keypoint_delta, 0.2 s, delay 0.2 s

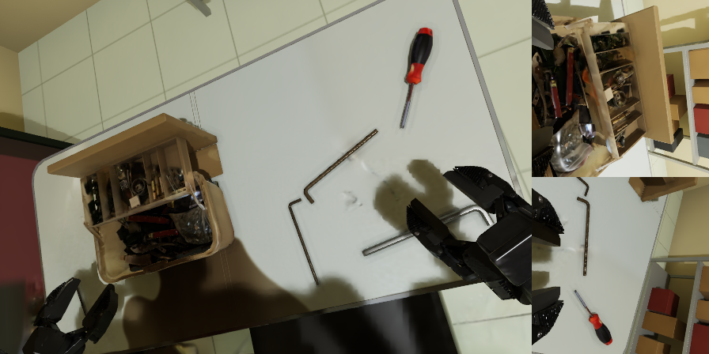R 32 543 45, -51 61 61, 76 -1 64, 48. L -588 532 -110, 4 57 82, 100 0 -5, 82. Camera 727, -38 92 13, 92 38 0

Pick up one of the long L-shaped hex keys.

R492542515517542398442541406
